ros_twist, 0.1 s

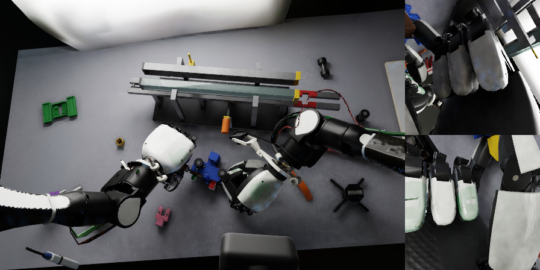R 279 52 25, 7 16 -98, 93 -36 0, 13, tips 49 91 66, 50 54 71, 23 76 8, 36 74 -7, 49 74 -22. L 295 165 60, -15 -49 -86, 93 -35 4, 11, tips 27 -97 61, 26 -59 64, 13 -81 3, 28 -79 -10, 44 -78 -23. Camera 142 22 852, 28 12 -95, 7 -99 -11

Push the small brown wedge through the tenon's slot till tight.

right_twist: {linear: {x: 0.000, y: 0.000, z: 0.000}, angular: {x: 0.00, y: 0.00, z: 0.00}}
right_gripper: {position: 0.000}
right_thumb: {thumb_x: 0.000, thumb_y: 0.000, thumb_z: 0.000}
right_index: {index_x: 0.000, index_y: 0.000, index_z: 0.000}
right_middle: {middle_x: 0.000, middle_y: 0.000, middle_z: 0.000}
right_ring: {ring_x: 0.000, ring_y: 0.000, ring_z: 0.000}
right_little: {little_x: 0.000, little_y: 0.000, little_z: 0.000}
left_twist: {linear: {x: 0.017, y: 0.026, z: 0.008}, angular: {x: -0.05, y: -0.07, z: 0.09}}
left_gripper: {position: 0.000}
left_thumb: {thumb_x: 0.000, thumb_y: 0.000, thumb_z: 0.000}
left_index: {index_x: 0.000, index_y: 0.000, index_z: 0.000}
left_middle: {middle_x: 0.000, middle_y: 0.000, middle_z: 0.000}
left_ring: {ring_x: 0.000, ring_y: 0.000, ring_z: 0.000}
left_little: {little_x: 0.000, little_y: 0.000, little_z: 0.000}
